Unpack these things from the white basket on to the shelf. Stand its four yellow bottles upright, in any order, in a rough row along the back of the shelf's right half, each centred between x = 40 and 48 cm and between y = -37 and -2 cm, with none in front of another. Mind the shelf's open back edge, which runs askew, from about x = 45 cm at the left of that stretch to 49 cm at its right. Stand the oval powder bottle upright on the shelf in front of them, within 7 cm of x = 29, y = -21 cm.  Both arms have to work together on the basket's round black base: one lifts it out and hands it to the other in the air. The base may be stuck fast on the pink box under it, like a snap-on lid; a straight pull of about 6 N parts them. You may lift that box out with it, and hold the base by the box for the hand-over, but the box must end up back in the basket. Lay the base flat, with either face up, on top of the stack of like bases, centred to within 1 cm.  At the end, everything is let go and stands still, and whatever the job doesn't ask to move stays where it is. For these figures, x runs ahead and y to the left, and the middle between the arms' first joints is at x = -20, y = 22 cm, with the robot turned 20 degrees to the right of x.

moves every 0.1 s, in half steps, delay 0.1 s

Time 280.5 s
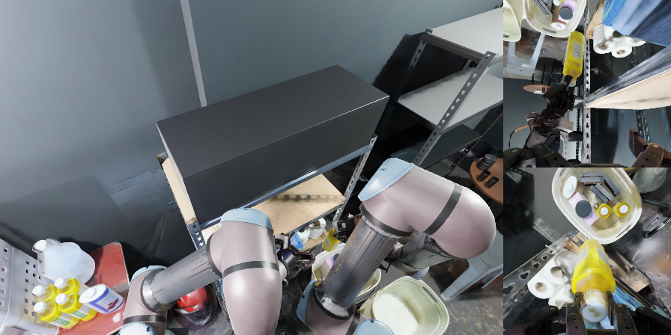C548 R592763389471592525463514408033 L547727362564531570426500567087

R480328519490474502490
R470318508490474502490
R462312495491474500490
R455310483491476500490
R449310471493476501490
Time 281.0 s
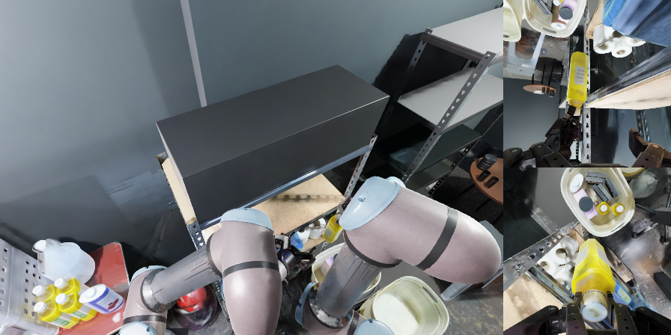C548 R588738391467593516476508403033 L547727362564531570426500567087

R444314460492478503490
R441320452492478503490
R438328444492480503490
R438338439493480501490
R440350436495482502490
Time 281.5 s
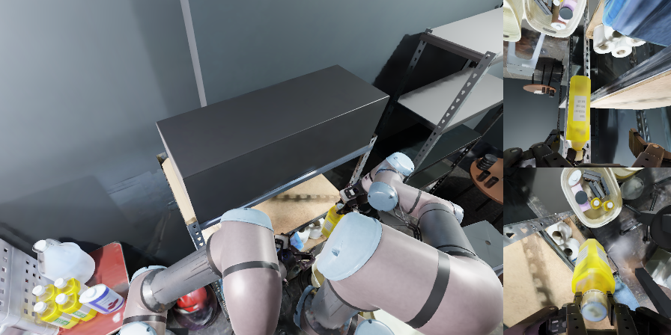C548 R580711386464593508487503401033 L547727362564531570426500567087

R442366435496484500490
R448384437496486500490
R453402445497488501490
R462422453497490501490
R472444467497492501490
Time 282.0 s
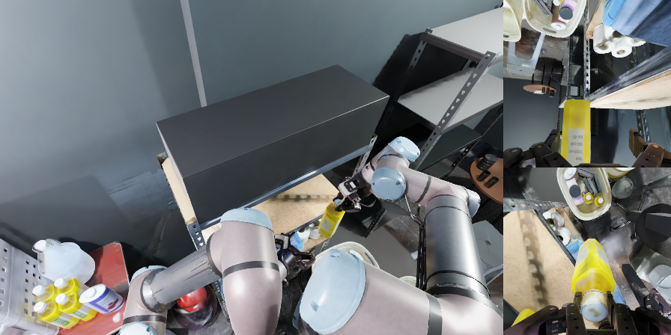C548 R572693377463593502495500400033 L547727362564531570426500567087

R484464479
R491478487
R495486493
R497492496
R499494497
